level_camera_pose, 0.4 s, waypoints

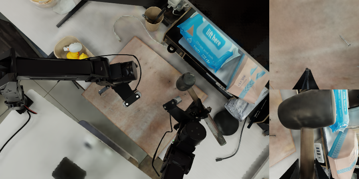R 218 879 113, 38 51 77, 51 -81 29, 20. L -38 958 205, 25 97 9, -80 25 -54, 1. Camera 1022, 0 98 18, 100 0 0
R555720278538551577551419529020 L491740301525597509420525446001

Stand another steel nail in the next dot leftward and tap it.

R555720278538551577551419529000 L501740305552585503451533419000
